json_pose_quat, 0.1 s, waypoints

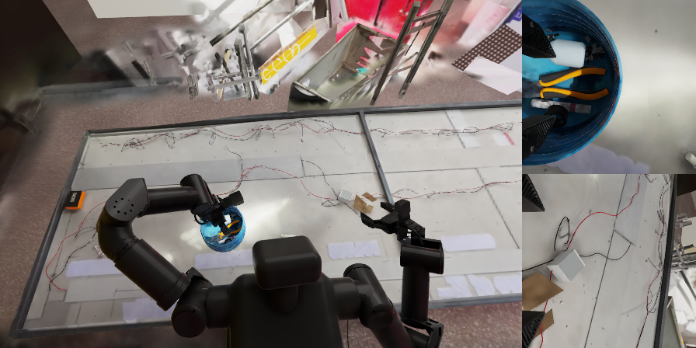R 365 -445 161, 72 31 -62, 37 -93 -2, 103. L 335 197 106, 0 -13 -99, -92 -39 6, 67. Camera -21 60 1229, 48 -3 -88, -5 -100 1
{"right": {"position": [0.365, -0.445, 0.161], "rotation": [0.093, -0.884, -0.167, -0.427], "gripper": 0.103}, "left": {"position": [0.335, 0.197, 0.106], "rotation": [0.057, 0.832, -0.551, 0.035], "gripper": 0.067}}

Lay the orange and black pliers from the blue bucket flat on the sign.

{"left": {"position": [0.345, 0.181, 0.087], "rotation": [0.068, 0.826, -0.558, 0.040], "gripper": 0.066}}
